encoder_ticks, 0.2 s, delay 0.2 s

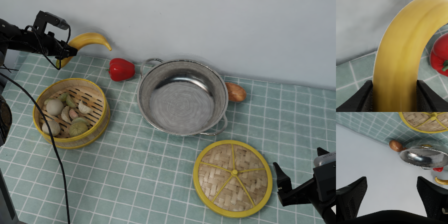R joints 5 45 -37 17 30 -37, 263 -239 255, 80 24 -55, -42 87 -24, 84. L joints 22 135 -120 -43 61 60, 563 399 125, 55 -38 -74, -42 -90 15, 34. Camera 23 -18 793, 49 9 -87, 19 -98 0
2106,2565,1629,2245,2386,1625,84,2300,3584,688,1555,2748,2728,34

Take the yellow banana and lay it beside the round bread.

2152,2912,1316,2372,2498,1339,74,2151,3413,855,1544,2725,2833,20
